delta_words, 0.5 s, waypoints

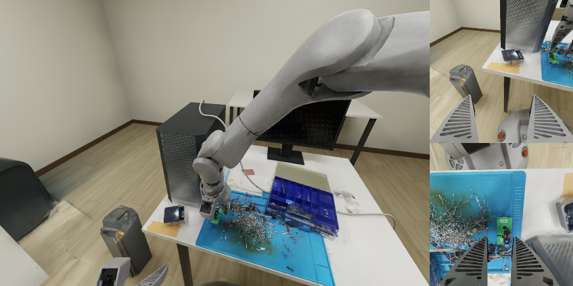R 14 585 477, 9 95 29, -95 0 31, 52. L -209 574 261, -2 65 76, 100 1 2, 119. Base. Camera 641, 0 50 87, 100 0 0

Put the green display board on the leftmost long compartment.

R left 10 down 2 near 3 tipaway 0 open 1 L right 0 tipaway 0 B500500500
